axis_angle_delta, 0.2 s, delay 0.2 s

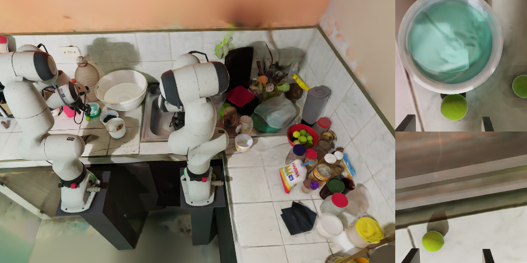R 275 -238 93, -14 4 -99, -18 -98 -1, 57. L 470 392 71, 13 -3 -99, -25 -97 0, 60. Camera -599 -267 1189, 62 -3 -78, -5 -100 0

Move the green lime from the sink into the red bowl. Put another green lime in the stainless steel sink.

right position: -1.3 2.5 -1.4; rotation: -0.43 0.34 -0.84 1.7; gripper: 5.7
left position: -0.2 -0.1 0.3; rotation: -0.51 -0.78 -0.36 0.3; gripper: 5.9
